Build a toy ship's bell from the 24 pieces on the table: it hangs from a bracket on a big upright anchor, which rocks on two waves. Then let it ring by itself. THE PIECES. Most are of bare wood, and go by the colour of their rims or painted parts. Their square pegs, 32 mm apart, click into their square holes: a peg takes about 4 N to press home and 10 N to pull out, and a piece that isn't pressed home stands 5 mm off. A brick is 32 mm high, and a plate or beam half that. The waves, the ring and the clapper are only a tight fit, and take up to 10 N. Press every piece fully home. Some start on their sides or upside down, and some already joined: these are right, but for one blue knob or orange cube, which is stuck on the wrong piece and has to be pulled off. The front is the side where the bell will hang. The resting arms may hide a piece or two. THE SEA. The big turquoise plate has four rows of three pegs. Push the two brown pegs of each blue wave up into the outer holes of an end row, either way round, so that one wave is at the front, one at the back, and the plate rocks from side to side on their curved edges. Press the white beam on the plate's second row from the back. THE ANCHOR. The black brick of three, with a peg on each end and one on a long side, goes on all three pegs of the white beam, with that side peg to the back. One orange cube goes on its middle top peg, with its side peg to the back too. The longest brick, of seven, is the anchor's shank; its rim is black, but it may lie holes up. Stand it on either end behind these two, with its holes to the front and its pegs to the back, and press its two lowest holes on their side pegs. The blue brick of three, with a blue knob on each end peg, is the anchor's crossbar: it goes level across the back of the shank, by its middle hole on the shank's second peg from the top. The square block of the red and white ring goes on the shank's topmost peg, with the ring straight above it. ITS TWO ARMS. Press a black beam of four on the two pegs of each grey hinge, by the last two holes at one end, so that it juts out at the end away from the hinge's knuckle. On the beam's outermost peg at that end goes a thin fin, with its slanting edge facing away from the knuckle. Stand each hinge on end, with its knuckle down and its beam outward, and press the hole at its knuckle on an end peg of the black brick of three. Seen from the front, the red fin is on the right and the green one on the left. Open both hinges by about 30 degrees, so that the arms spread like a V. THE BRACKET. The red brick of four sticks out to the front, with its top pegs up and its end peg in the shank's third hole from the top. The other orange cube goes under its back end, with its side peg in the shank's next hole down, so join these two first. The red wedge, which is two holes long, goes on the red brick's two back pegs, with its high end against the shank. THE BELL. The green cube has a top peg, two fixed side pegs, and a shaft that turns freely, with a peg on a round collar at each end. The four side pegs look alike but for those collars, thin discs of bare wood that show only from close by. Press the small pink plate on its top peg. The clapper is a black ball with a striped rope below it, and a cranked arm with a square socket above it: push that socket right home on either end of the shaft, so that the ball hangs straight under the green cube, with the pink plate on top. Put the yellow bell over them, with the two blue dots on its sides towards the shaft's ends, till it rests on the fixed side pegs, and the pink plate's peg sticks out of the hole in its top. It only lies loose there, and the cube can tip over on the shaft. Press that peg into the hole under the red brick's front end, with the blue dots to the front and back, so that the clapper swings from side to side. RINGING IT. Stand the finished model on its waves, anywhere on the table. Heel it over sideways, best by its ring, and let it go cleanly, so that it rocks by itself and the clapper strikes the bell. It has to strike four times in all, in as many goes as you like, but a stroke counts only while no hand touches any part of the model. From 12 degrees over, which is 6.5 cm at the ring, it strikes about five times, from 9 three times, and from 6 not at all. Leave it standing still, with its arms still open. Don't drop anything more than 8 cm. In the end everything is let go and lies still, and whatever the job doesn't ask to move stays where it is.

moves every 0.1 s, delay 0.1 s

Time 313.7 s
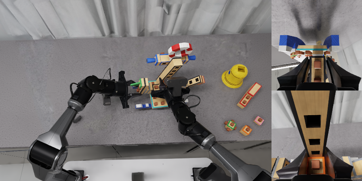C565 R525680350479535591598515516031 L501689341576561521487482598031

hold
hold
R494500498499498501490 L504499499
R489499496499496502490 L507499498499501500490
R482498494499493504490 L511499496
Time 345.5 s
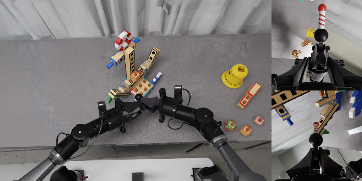C565 R500675322411526536506588453010 L501672315583523551495413549030

L500496499501501500478
L500497498501501500481
L500497498501501500481
L500497498501501500481
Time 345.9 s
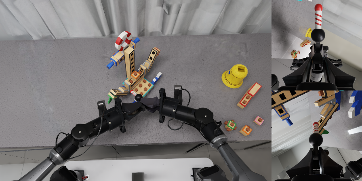C565 R500675322411526536506588452010 L501671315583523551494413549020

L500498498
L500498498
L500498498
L500498498
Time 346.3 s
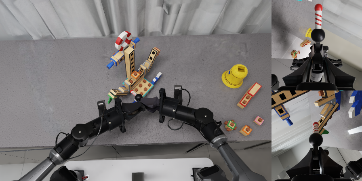C565 R500675322411526536506588453010 L501671315583523551494413548020

L500498498
L500499498
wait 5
R501500500500500500519
R501500500500500500519
R501500500500500500514
L499502504
L499503505
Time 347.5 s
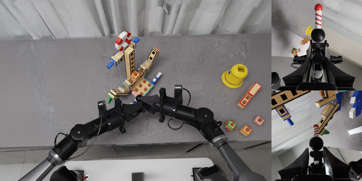C565 R500674322411526537506588453027 L501670314584522549495412547020

L499503505
R511497494 L499503505
R523494490 L499502504
R532495487500500498522 L500502503
R534499485499499496522 L500502502
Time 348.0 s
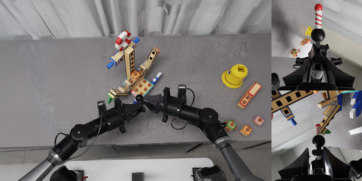C565 R505672321411524538505588454033 L501670314584522550495412547020

R536508491498500491511 L500502501
R539514498497502487500
R528512502497502490500
R529511505498503489500
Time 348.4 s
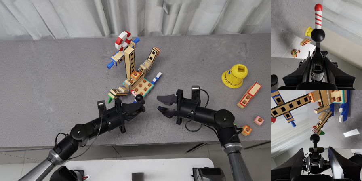C565 R517672319413533537513587453049 L501670314584522550495412548020

R534513508498505487500
R535513510498505486500
R538515511498507485500
R541516513498509484500
